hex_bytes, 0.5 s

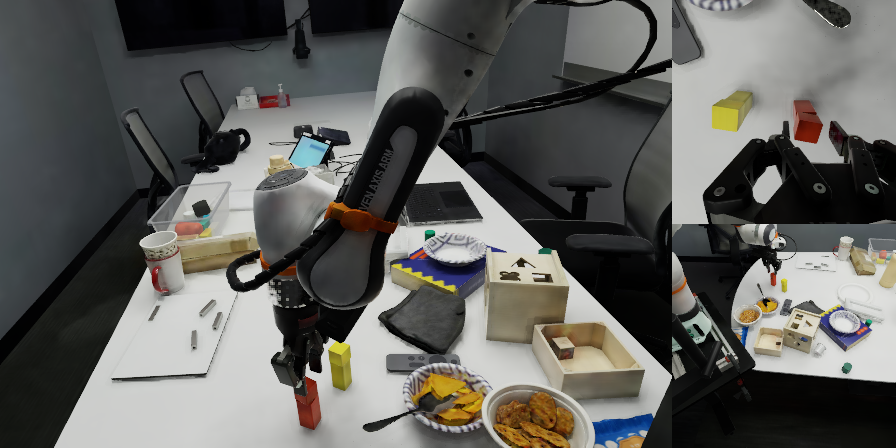R -89 526 559, -1 100 1, -44 1 -90, 50. Camera 625, -4 42 91, 100 8 0

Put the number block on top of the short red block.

A915C17598327E39A8819
